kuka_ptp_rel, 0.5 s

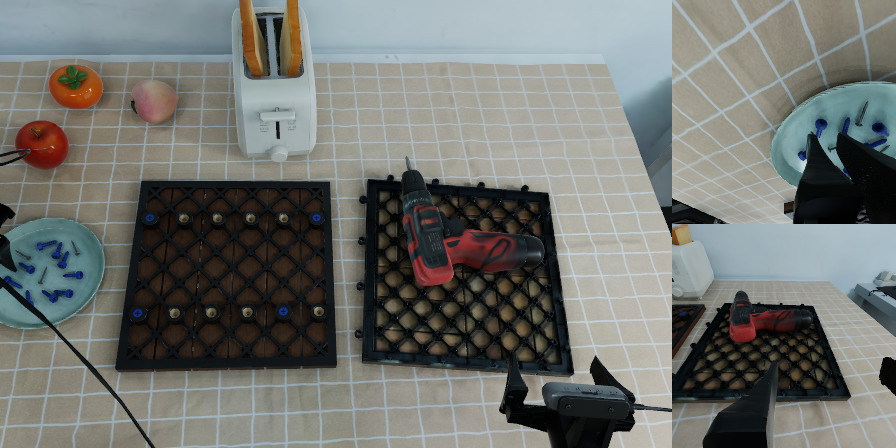R joints -3 0 1 -15 26 11, 168 -331 136, 91 -15 -38, -14 -99 6, 100. L joints 24 123 -91 -8 71 -36, 369 424 44, -9 -16 -98, 87 -50 0, 23. Camera -3 13 863, 47 -9 -88, -7 -100 7

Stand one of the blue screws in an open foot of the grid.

L: PTP_REL {A1 -0.02, A2 1.41, A3 1.46, A4 -0.20, A5 -2.84, A6 0.39}
L: GRIP(21.9)
